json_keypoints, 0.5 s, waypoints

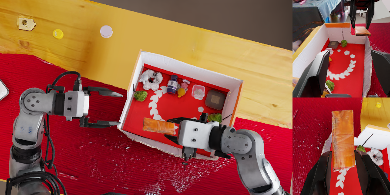R 251 -30 193, 2 83 -55, 99 7 13, 27. L 257 97 219, 21 -95 -23, -98 -18 -13, 55. Camera 162 3 857, 21 6 -98, 26 -96 0
{"right": {"points": [248.8, -129.9, 259.6, 227.6, -31.5, 190.1, 274.1, -28.4, 196.3]}, "left": {"points": [232.0, 211.4, 247.2, 220.4, 90.6, 214.7, 293.1, 104.0, 224.2]}}

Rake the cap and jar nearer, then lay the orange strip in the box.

{"right": {"points": [265.1, -115.9, 262.5, 258.4, -16.3, 195.1, 278.2, -15.1, 197.9]}, "left": {"points": [245.4, 194.0, 248.8, 220.8, 74.8, 218.0, 293.4, 79.6, 229.5]}}
